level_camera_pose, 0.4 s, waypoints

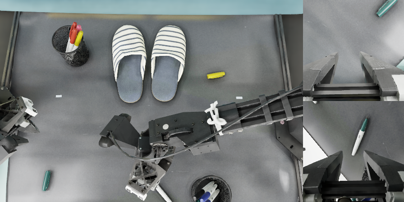R -5 672 10, -8 94 -32, 50 32 81, 32. L -305 658 105, 34 93 -11, -76 21 -62, 32. Camera 784, -1 96 28, 100 1 0
R499668253492594468550532581032 L424665276534593489424521438032

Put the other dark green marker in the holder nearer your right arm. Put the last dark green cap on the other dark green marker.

R498675252514594468567515573032 L426671256516598489403513482032
